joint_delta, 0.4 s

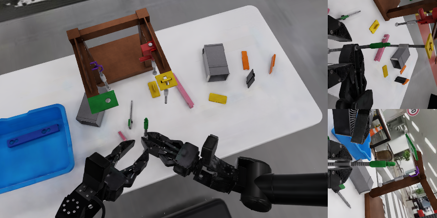R joints -23 -40 86 -90 -54 -37 -11, 396 14 126, 73 67 -12, 60 -71 -36, 13. L joints 12 33 -17 -135 16 48 -22, 367 45 164, 49 -67 -56, -78 -62 6, 40. Camera 227 17 817, 33 -11 -94, -32 -95 0

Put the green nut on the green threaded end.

R443567489587567521500487 L406575459514482550429501
